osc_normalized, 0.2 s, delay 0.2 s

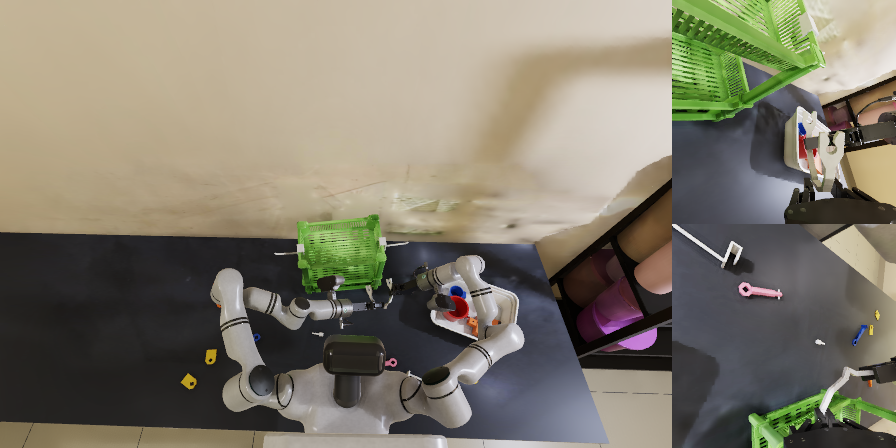R 356 -162 233, 2 63 -78, -14 77 62, 5. L 298 -103 264, 29 -77 -57, -19 -63 75, 27. Camera -126 14 1422, 54 2 -84, 3 -100 -1

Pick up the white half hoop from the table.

[0.000, 0.000, 0.000, 0.000, 0.000, 0.000, 1.00, 0.007, -0.020, -0.011, 0.001, -0.003, -0.002, 0.21]
